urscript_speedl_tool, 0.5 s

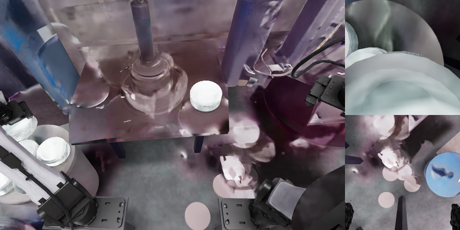R 376 374 271, 22 93 28, 78 0 -62, 94. L -571 571 376, -20 96 21, 74 1 67, 85. Camera 561, -1 81 58, 100 2 0

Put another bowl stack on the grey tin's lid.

speedl(in_tool([0.000, 0.000, 0.000, 0.00, 0.00, 0.00]), a=5) # right
rq_move(0) # right
speedl(in_tool([-0.030, 0.040, 0.187, -0.04, 0.00, 0.09]), a=5) # left
rq_move(53) # left
